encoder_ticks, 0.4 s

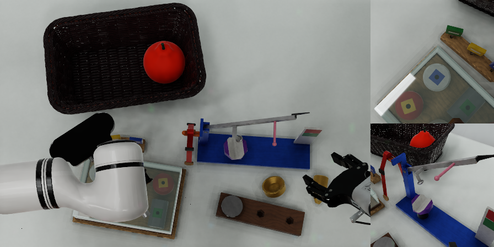R joints 70 72 -55 123 127 72 153, 282 -192 136, 54 42 -73, 62 -79 0, 57. L joints -49 -99 -41 -105 -47 94 63, 252 145 87, 11 8 -99, 58 -81 0, 50. Camera 93 41 1025, 29 0 -96, 1 -100 0
2845,2862,1427,3447,3492,2862,3786,57,1489,924,1586,855,1515,3117,2759,50

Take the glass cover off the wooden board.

2895,2954,1489,3363,3539,2801,3797,56,1507,921,1605,893,1535,3077,2781,9
